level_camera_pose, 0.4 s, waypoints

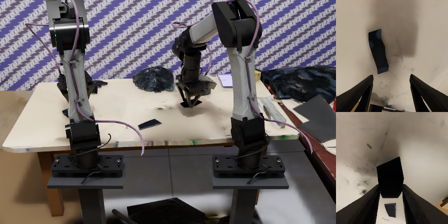R 76 620 1120, -4 100 7, 47 8 -88, 37. L -316 602 1103, -2 99 13, 85 -5 52, 61. Camera 677, 0 51 86, 100 0 0
R519655530496600507547508412037 L421651526498599513585495552061

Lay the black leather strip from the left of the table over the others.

R519655530495600507547509412032 L415652527495599513578496562061
